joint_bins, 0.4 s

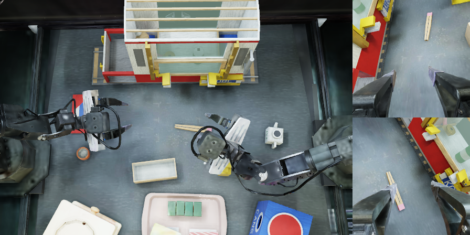R joints 15 4 37 -79 52 90, 59 -56 131, 65 55 -53, 76 -47 44, 49. L joints 15 -16 69 -4 -24 25, 100 146 98, 24 -82 -52, -95 -9 -30, 49. Camera -147 20 976, 26 -1 -96, -2 -100 0

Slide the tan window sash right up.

127 130 146 97 147 108 205 111 157 122 79 79 209 207
